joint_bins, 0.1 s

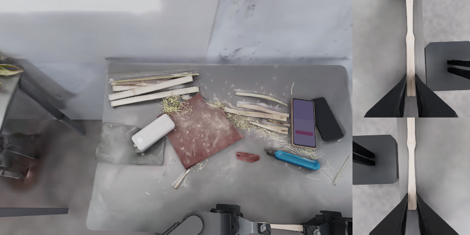R joints -28 45 35 -81 -36 71 50, 369 -258 16, 2 41 -91, 100 -3 0, 17. L joints 36 -12 -56 80 38 -42 -67, 373 -57 14, -1 -44 -90, -100 3 -1, 17. Camera 409 103 764, 37 4 -93, 4 -100 -3

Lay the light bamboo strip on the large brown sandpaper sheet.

121 126 130 129 127 127 130 0 133 126 129 126 128 124 129 0
